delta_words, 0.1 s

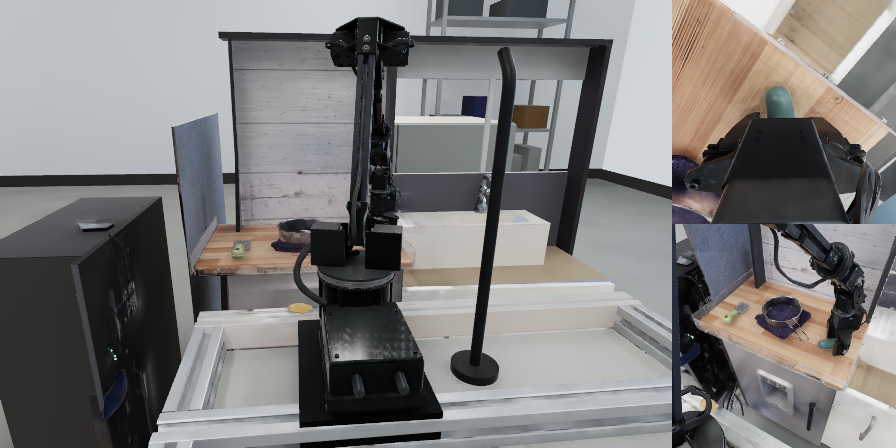R 85 283 802, -1 100 0, 66 0 -75, 42. Camera 301, 0 30 95, 100 -1 0

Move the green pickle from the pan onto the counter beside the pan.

R right 1 up 33 near 3 tipaway 0 open 1
